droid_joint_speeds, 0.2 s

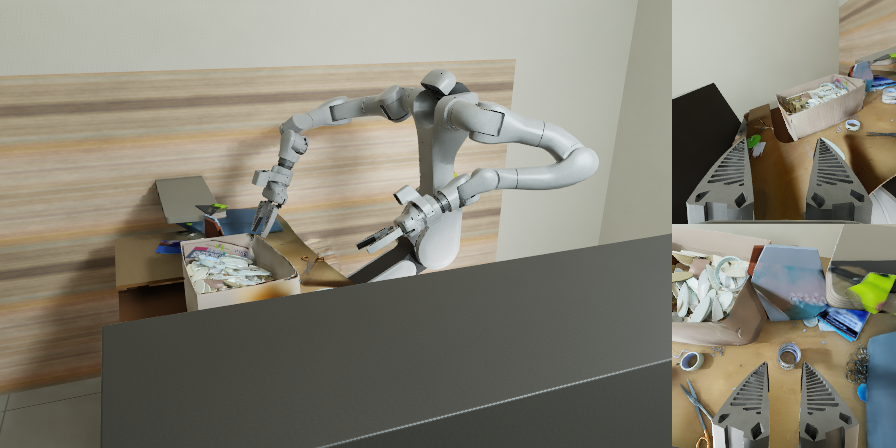R joints -29 -72 -64 -115 115 -52 -43, 545 -244 91, 43 12 -89, 26 -96 0, 60. L joints 162 26 -16 -166 -10 28 14, 352 260 194, 91 -1 -42, -15 -95 -29, 118. Camera 955 1686 830, -32 -88 -34, -94 34 0

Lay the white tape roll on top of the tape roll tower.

[-0.01, -0.03, 0.00, -0.05, 0.02, 0.02, -0.02, 0.50, 0.00, 0.00, 0.00, 0.00, 0.00, 0.00, 0.00, 0.01]
